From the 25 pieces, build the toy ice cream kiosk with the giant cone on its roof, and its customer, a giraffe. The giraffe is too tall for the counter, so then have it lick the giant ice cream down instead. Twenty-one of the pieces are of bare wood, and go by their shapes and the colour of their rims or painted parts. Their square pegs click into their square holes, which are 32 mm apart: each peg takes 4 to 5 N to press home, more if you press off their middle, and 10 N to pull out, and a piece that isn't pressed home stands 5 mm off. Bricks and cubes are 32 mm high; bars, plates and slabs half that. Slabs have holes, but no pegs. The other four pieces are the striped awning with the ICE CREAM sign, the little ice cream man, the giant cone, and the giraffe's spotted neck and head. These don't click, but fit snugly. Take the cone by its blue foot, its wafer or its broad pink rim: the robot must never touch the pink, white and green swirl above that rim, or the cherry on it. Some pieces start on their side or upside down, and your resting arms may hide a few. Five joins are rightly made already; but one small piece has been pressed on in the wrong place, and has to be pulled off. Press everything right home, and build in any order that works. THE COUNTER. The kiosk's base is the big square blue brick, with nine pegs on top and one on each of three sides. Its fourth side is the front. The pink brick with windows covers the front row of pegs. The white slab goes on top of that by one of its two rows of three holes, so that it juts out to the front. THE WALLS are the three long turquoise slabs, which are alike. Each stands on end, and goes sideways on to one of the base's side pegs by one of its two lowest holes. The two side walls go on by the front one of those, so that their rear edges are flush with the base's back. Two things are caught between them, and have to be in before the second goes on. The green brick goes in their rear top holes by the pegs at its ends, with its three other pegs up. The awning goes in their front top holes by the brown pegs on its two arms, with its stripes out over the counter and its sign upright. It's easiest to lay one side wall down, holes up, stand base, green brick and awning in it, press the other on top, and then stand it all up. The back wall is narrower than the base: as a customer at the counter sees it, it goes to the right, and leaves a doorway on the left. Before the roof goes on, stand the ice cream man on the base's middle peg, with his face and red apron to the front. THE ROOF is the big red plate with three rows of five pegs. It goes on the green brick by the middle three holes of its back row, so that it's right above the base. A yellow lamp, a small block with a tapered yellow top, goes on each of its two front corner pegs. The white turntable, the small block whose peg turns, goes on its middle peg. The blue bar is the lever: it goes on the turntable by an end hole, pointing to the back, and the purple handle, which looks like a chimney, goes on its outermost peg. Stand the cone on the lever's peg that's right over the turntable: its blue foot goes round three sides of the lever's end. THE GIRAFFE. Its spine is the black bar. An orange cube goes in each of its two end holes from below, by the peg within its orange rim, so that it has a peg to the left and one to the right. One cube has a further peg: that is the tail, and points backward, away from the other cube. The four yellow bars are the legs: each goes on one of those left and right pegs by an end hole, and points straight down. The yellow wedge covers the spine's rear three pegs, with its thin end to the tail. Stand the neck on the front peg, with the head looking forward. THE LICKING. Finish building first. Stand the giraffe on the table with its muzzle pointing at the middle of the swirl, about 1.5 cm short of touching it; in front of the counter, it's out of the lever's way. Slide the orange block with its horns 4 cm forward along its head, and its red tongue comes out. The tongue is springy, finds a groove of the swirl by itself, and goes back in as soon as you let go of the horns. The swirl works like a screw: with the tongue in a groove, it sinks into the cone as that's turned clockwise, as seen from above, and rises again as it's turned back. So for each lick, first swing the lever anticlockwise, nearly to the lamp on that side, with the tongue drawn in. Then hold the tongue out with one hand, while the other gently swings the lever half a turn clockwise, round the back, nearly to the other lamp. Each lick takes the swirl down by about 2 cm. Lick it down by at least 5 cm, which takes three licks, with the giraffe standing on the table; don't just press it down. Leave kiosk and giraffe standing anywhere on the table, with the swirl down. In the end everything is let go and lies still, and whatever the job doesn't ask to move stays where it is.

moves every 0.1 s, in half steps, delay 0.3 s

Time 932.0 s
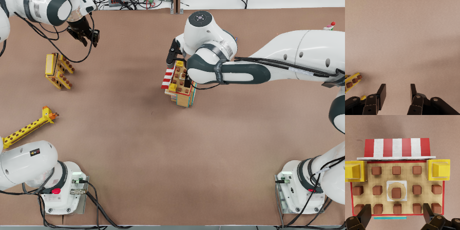C570 R512719375498600501524500597085e600607304 L395714416500600500599500483044e366604308

R504498496
R504494496
R504490496
R504482496
R504474496
R504460496
R504446496
R514446510500506500500
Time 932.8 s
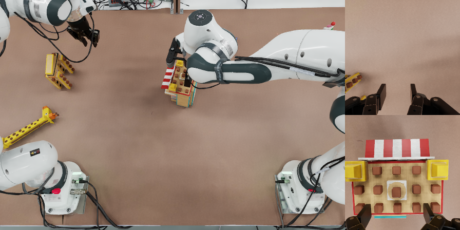C570 R512718375499600501524500597085e600607303 L395714416500600500599500483044e366604308

R524452524502512500500
R541468547504528500471
R555484563506542500471
R543496551504536500471
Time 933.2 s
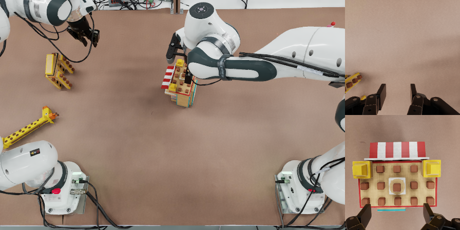C570 R513710376498600501525499597085e602605302 L395714416500600500599500483044e366604308

R545504553506536500488
R545506557506540500500
R539506553506536500500
R545508561508538500500
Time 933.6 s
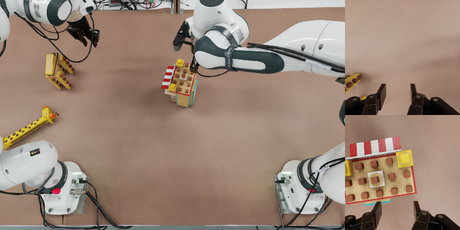C570 R520707384498600503541498591056e604605302 L395714416500600500599500483044e366604308

R547512569510542500500
R539514563510538500500
R541520567508538502500
R545526571508542502500
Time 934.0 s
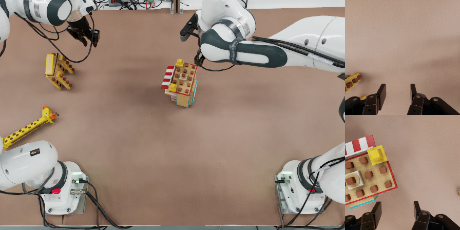C570 R528707393499600505557496582056e606605304 L395714416500600500599500483044e366604308

R539526565508538502500
R541530571508538502500
R541532575510540502500
R535530569508538500500
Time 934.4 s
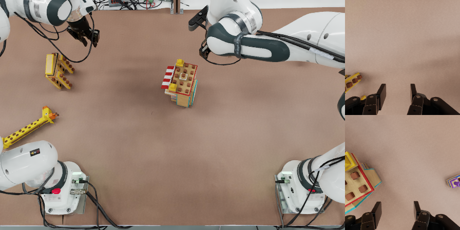C570 R535708402500600508571494570056e606605306 L395714416500600500599500483044e366604308

R539534573510538500500
R539536579510540502500
R535536575510538502500
R539540577510538502500
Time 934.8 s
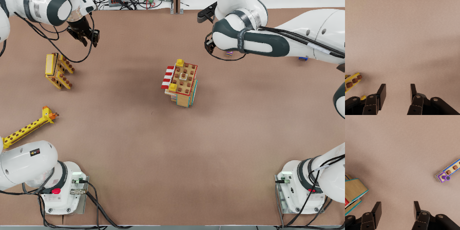C570 R543711410501599511583493556056e606607308 L395714416500600500599500483044e366604308

R541544579508540502500
R537542575508538502500
R537546579508540502500
R537550581510540504500
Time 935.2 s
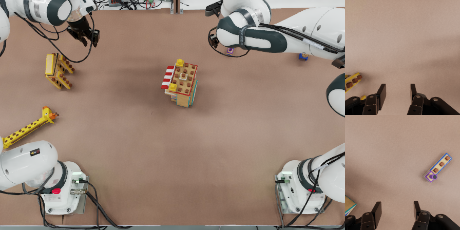C570 R550715420502599514592493539056e605609312 L395714416500600500599500483044e366604308

R533550577510538504500
R535554577508538506500
R535558579508540506500
R533556579508540506500
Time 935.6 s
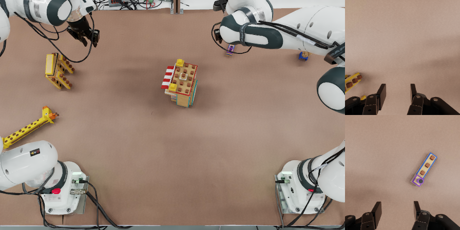C570 R558721430504598517597492522056e604613317 L395714416500600500599500483044e366604308

R533560579510540506500
R533562579510540508500
R533564579510540508500
R535566581510540508500
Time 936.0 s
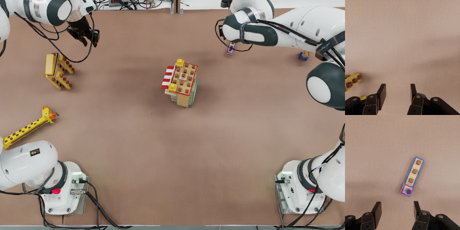C570 R565728439506598519600493504056e602618323 L395714416500600500599500483044e366604308

R535566581510540508500
R531562575510536506500
R519550560508528506500
R511544552508524504500
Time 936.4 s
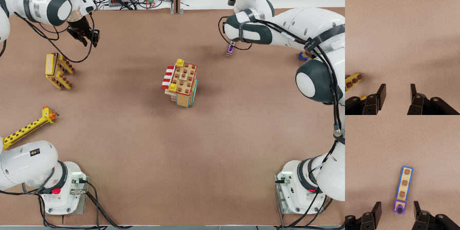C570 R572736448507597521599496485056e601625329 L395714416500600500599500483044e366604308

R505538544506522504500
R505534540506520504500e498540528
R503530534506516504500e500534524
R502530530506510504500
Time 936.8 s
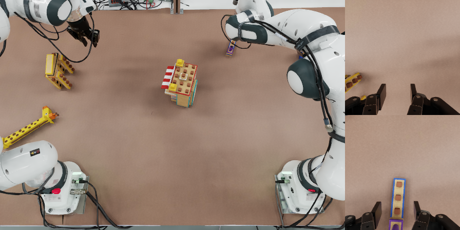C570 R577742455509597523596498473056e600631334 L395714416500600500599500483044e366604308

R500528526504506504500
R498528524504506502500
R496528522504504502500
R494524520504504502500
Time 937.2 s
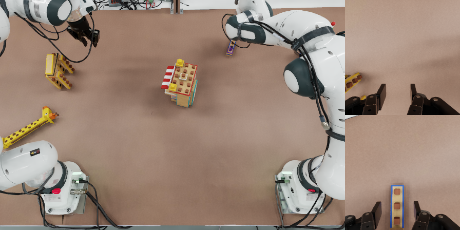C570 R578745458509597523595499468056e600634336 L395714416500600500599500483044e366604308

R494526518
R492526518
R492522516
R492518514
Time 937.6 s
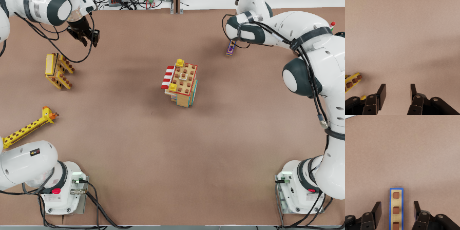C570 R579747459509597523595499468056e600636338 L395714416500600500599500483044e366604308

R492516512504504502500
R492512512504504502500
R492512512504504502500
R492512512504504502500
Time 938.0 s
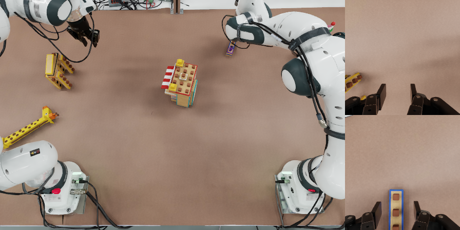C570 R579749460509597523595499468056e600637338 L395714416500600500599500483044e366604308

R492512510
R492512510
R492512510
R494510508
R494508508
R494508506
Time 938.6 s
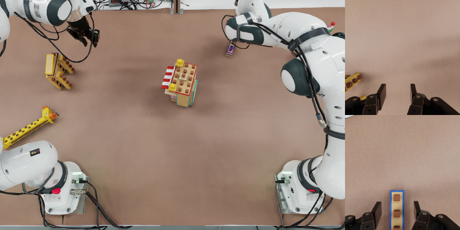C570 R579749460509597524595499467056e600637338 L395714416500600500599500483044e366604308

R494508506
R494508506
R494508506
R494508506
R496506506
R496506504
hold
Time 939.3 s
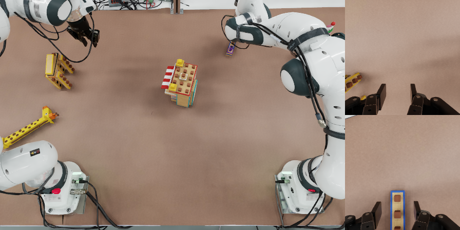C570 R578750461509597524594500467056e600638339 L395714416500600500599500483044e366604308

hold
hold
hold
hold
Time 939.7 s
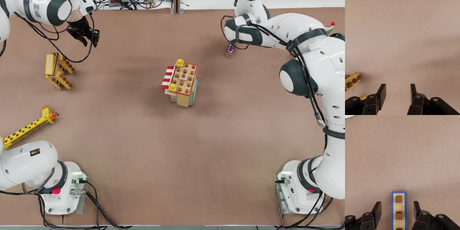C570 R578751461509597525594500467056e599639339 L395714416500600500599500483044e366604308

R502510502
R504522504
R506534508
R506538510
R504536512
R502528510
R500522510
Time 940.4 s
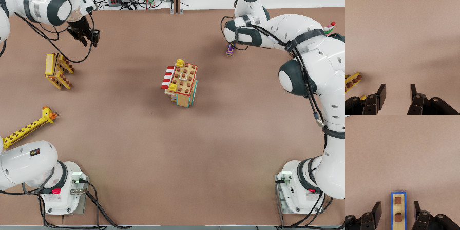C570 R579754462509596525594500466056e599641340 L395714416500600500599500483044e366604308

R498518508
R498516508
R498516506
R498512506
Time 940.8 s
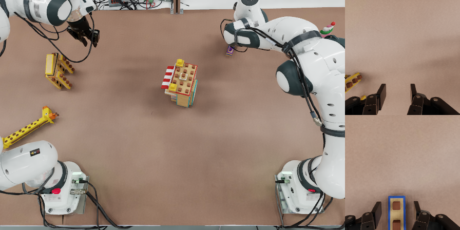C570 R579758463509596525594499467056e599644342 L395714416500600500599500483044e366604308

R498510504
R498506504
hold
hold
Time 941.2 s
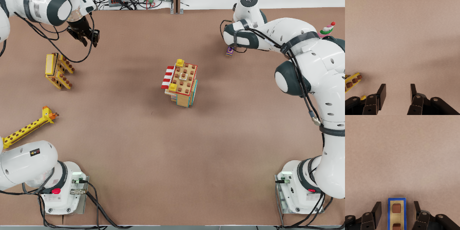C570 R579760463510596525594499467056e599646342 L395714416500600500599500483044e366604308

hold
hold
hold
hold
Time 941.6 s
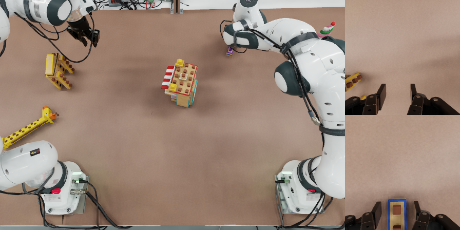C570 R579760464509596525594500466056e599646343 L395714416500600500599500483044e366604308

hold
hold
R500500498500498500491
R500498498500498500491
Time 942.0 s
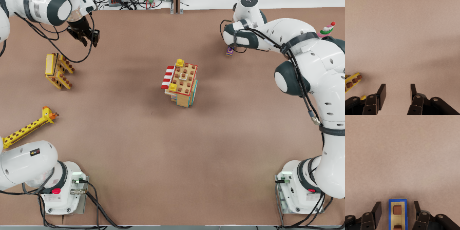C570 R579760464509596525594500466056e599646343 L395714416500600500599500483044e366604308

R500498498500498500491
hold
hold
hold
hold
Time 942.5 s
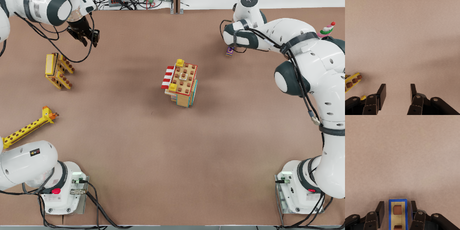C570 R579760464509596525594500466047e599646343 L395714416500600500599500483044e366604308

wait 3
R502500498498500500460
R502498498498500500460
R502498498498500500460
R500498498498500500470
R500498498498500500470
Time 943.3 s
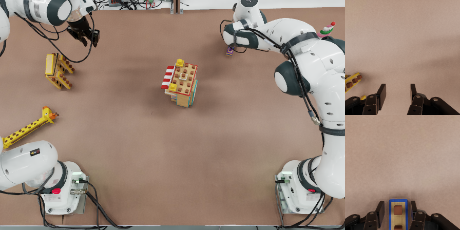C570 R579760464508596525594500467031e599646343 L395714416500600500599500483044e366604308

R500498498498500500470
hold
hold
hold
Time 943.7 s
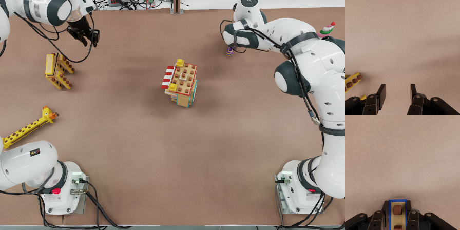C570 R579760464508597525594500467031e600646343 L395714416500600500599500483044e366604308

hold
hold
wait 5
R500486498
R498474498
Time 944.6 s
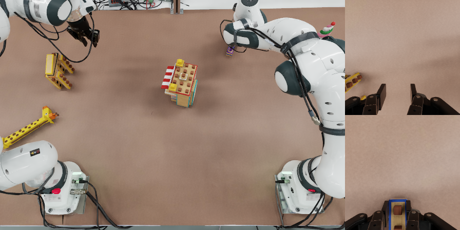C570 R579760464508597524594500467031e600646343 L395714416500600500599500483044e366604308

R490454486500496500490
R480438472500490500490
R461426445498476498490
R447420419496464498490
R436418395494456496490
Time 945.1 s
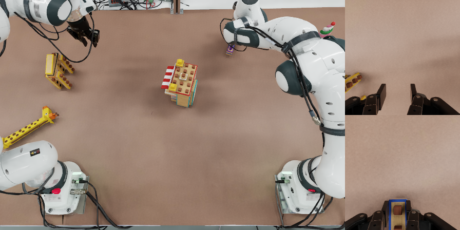C570 R578756464507597525595501468031e600643341 L395714416500600500599500483044e366604308

R432416383494452494490
R434418377496450494490
R438420377498448494490
R448430387498452494490
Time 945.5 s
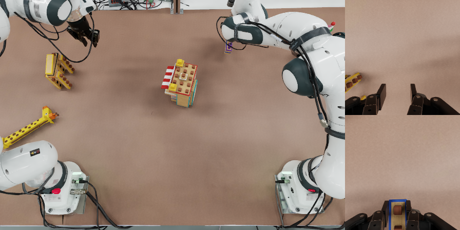C570 R566744455501597524599502488031e600633335 L395714416500600500599500483044e366604308

R458440399500458494490
R467450411500464494490
R469456417500464494490
R467458419502464494490
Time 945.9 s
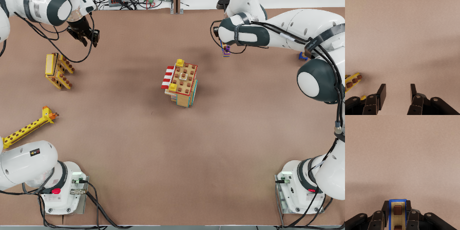C570 R554733441495598522599502514031e602621327 L395714416500600500599500483044e366604308

R467460423502466494490
R465460423502466494490
R465458421502466494490
R467460425502466494490
